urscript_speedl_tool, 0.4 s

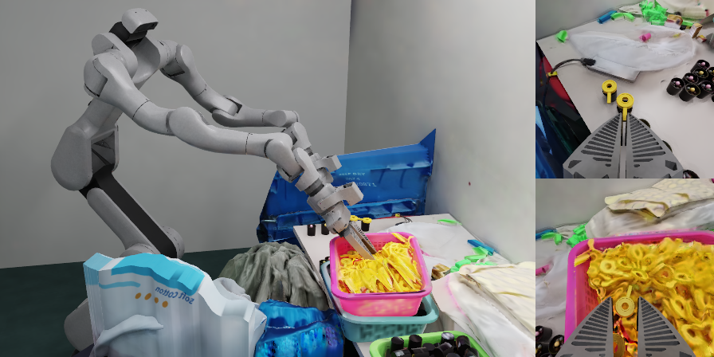R 292 776 1499, 64 75 -17, -24 -1 -97, 40. L 270 845 1945, 53 79 -30, -49 0 -87, 6. Camera 907, 0 34 94, 100 0 0

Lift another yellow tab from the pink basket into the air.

speedl(in_tool([0.000, 0.000, 0.000, 0.00, 0.00, 0.00]), a=5) # right
rq_move(167) # right
speedl(in_tool([-0.012, -0.003, 0.016, 0.00, 0.00, 0.00]), a=5) # left
rq_move(255) # left
